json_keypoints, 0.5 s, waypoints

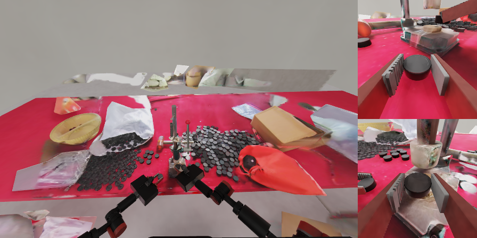R 541 6 66, 74 58 -34, 61 -79 0, 33. L 500 128 23, 73 -64 -24, -66 -75 1, 33. Base. Camera 104 -2 783, 80 0 -60, 0 -100 -1
{"right": {"points": [452.1, -63.1, 106.7, 525.2, 27.0, 66.2, 557.7, -15.1, 66.0]}, "left": {"points": [412.2, 205.0, 51.9, 481.9, 108.0, 22.9, 517.2, 148.1, 22.6]}, "base": [0.0, 0.0, 0.000]}

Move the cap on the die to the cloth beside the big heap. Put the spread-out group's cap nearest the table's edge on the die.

{"right": {"points": [438.3, -74.3, 121.8, 513.7, 12.9, 81.4, 541.6, -23.3, 81.2]}, "left": {"points": [408.2, 207.9, 70.0, 481.3, 114.8, 40.9, 509.7, 147.1, 40.6]}, "base": [-0.1, 0.0, 0.000]}
